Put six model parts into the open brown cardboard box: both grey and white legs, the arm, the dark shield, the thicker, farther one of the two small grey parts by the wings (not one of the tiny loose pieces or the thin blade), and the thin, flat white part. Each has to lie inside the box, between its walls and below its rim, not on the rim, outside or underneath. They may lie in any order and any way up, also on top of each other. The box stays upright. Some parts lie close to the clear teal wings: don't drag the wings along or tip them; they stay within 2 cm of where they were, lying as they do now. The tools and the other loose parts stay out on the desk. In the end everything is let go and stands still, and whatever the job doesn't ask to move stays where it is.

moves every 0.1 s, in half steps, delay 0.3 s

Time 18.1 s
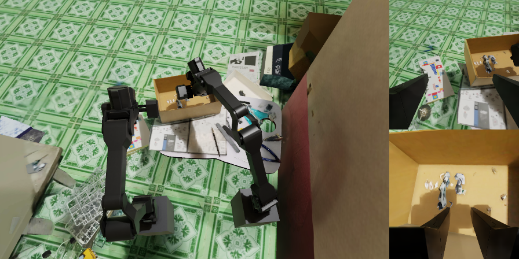C563 R496713405471588537593517532027 L443673365492563577600502509086

R587502395488458478490
R589514395488456478490
R587526395490456477500
R587536395490456475500
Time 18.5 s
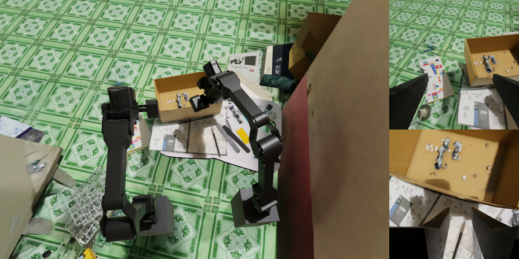C563 R512706384475593525585509552023 L443673365492563577600502509086

R585546399490456475500
R586550401488456476500
R582556404491460479500
R580558406493464481500
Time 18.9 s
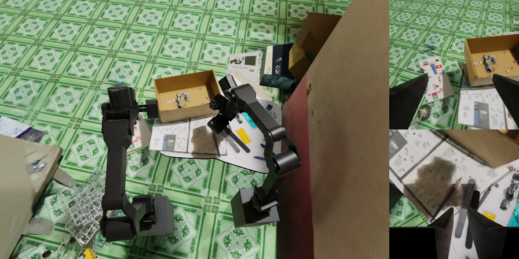C563 R530712363484598511566502575018 L443673365492563577600502509086

R573562413494474485500
R568564420496480488500
R548552446499490494500
R529538467
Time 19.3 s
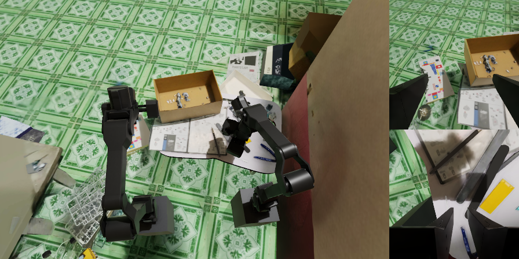C563 R546723343496600501544500590018 L443673365492563577600502509086

R510518488
R504504497
R500498502
R499498504
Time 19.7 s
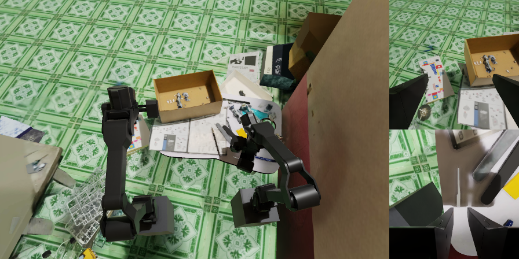C563 R555732333500600500538500592018 L443673365492563577600502509086

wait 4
R500518500
R498536500
R498546500500502500500
R500546500
R500536500
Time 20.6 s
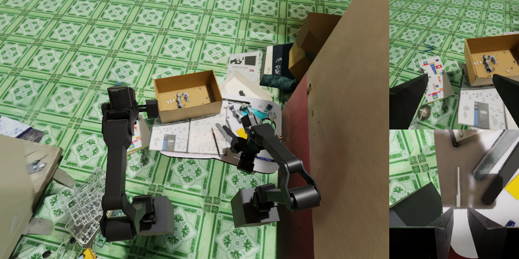C563 R555735333500600501538499592018 L443673365492563577600502509086

R500526500
R500514500
R500506498
hold
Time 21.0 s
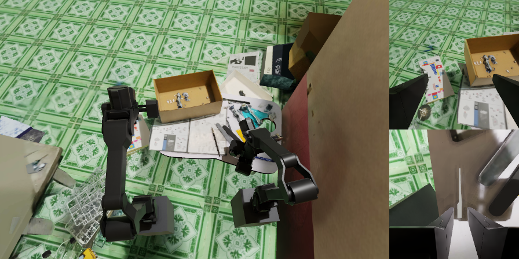C563 R555743333500600501538499592018 L443673365492563577600502509086

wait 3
R502506500
R500510502
R500508500
hold
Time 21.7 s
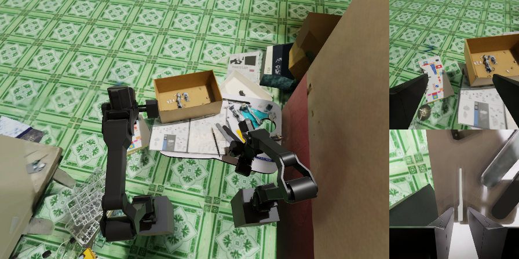C563 R555744333500600501538499592018 L443673365492563577600502509086

R502502498498502500482
R502502498498502500482
R500502500500500500494
hold
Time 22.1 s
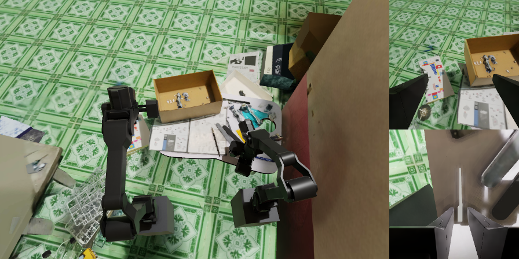C563 R555744333500600501539499592012 L443673365492563577600502509086

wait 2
R500492498
R500480498
R500458500
R500442500
R500448500
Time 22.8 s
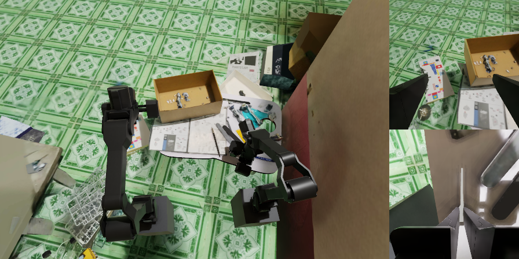C563 R555744333500600501539499592004 L443673365492563577600502509086

R500462500
R500482500
R500492500
hold
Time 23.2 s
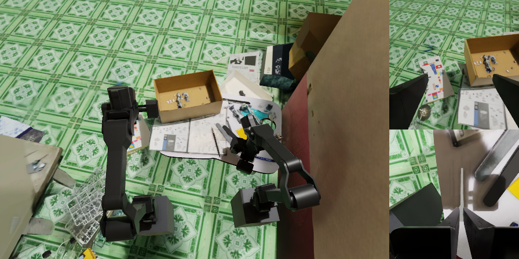C563 R555734333500600500539500592004 L443673365492563577600502509086

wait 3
R486484516500502500497
R474466530502504502497
R449444561507514507497
R430434582510524511497
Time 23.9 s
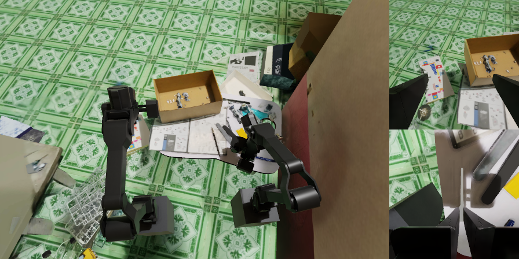C563 R554732334500600500539500592003 L443673365492563577600502509086

R419432600517536516497
R417438602519540517497
R415444605521546519497
R414446607522548521497
